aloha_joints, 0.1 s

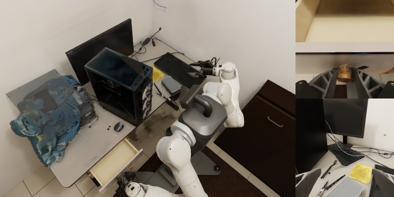R joints -124 -77 162 -125 28 30 75, 259 -400 259, 90 37 -23, 38 -92 0, 82. L joints 144 -76 -123 -109 -14 17 -30, 200 406 -67, 69 -6 -72, -9 -100 0, 22. Camera -70 463 1194, 35 -43 -83, -77 -64 1
[2.512, -1.320, -2.147, -1.907, -0.242, 0.296, -0.516, 0.26, -2.159, -1.352, 2.826, -2.179, 0.481, 0.523, 1.302, 1.00]

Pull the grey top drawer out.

[2.555, -1.337, -2.159, -1.904, -0.241, 0.274, -0.527, 0.13, -2.159, -1.352, 2.826, -2.179, 0.481, 0.523, 1.302, 1.00]
